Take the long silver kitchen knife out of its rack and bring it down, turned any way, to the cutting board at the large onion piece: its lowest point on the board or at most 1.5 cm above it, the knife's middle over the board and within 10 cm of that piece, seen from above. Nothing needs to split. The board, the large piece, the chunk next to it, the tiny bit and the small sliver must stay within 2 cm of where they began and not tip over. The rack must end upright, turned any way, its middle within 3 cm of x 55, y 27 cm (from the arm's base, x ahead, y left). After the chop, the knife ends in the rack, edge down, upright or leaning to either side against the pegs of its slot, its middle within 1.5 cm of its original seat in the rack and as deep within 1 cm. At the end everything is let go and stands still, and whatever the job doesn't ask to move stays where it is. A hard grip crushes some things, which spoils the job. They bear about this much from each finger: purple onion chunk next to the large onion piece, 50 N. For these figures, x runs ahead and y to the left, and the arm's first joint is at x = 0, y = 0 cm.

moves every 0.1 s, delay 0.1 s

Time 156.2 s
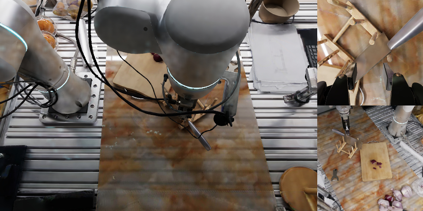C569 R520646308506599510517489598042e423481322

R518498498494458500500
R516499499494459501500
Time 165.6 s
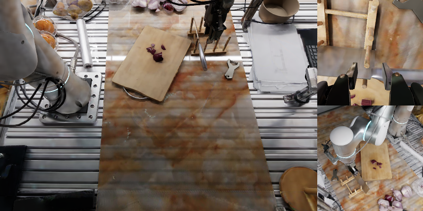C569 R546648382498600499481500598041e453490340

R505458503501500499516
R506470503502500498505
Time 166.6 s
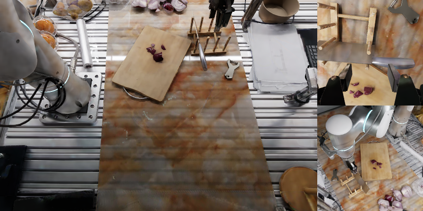C569 R547633383500600500481500598057e446487337

hold
hold
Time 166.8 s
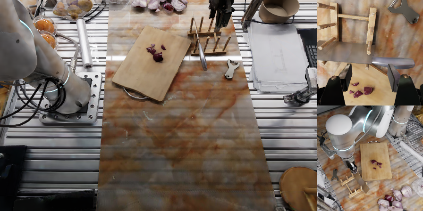C569 R547634383500600500481500598057e446487337

hold
hold
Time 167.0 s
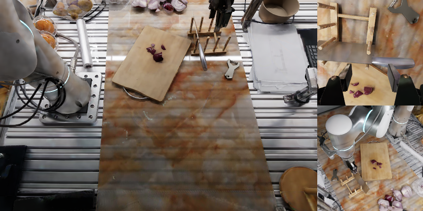C569 R547634383500600500481500598057e446487337

hold
hold
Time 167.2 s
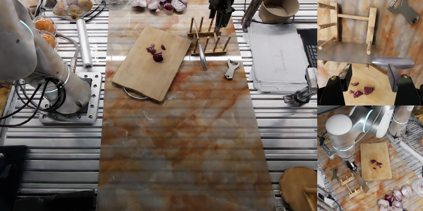C569 R547634383500600500481500598057e446487337

done
